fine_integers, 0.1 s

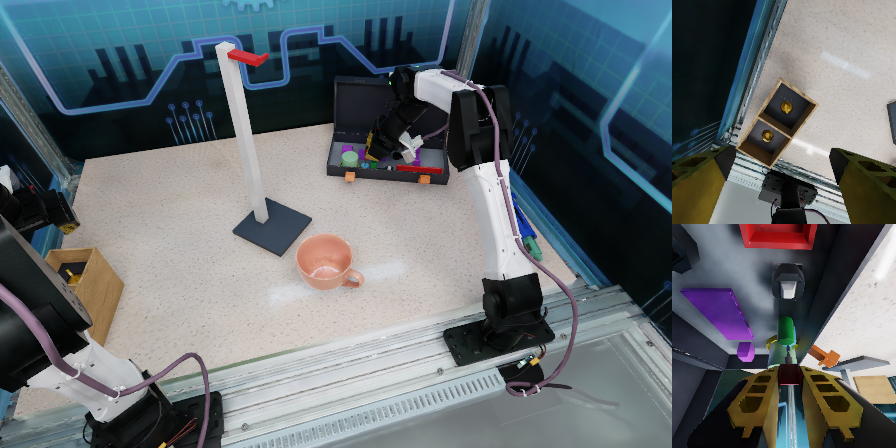R 525 -222 69, 17 52 -84, -95 32 0, 19. L 260 435 228, 23 10 -97, 37 -93 0, 93. Camera -225 73 694, 64 -17 -75, -26 -96 0
52521,-22206,6900,-15315,21441,4617,1902,26032,43480,22788,-30093,-5825,-3820,9300

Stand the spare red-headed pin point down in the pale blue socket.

52536,-22316,6336,-15343,21428,4564,0,26048,43484,22792,-30090,-5822,-3844,9300
